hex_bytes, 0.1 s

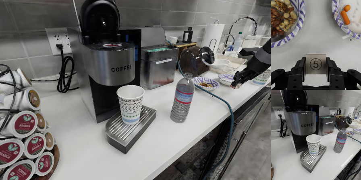R 527 283 605, -8 91 40, 97 -1 23, 28. Camera 357, 0 48 88, 100 -1 0

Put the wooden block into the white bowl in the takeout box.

83D82380B800800800FFF
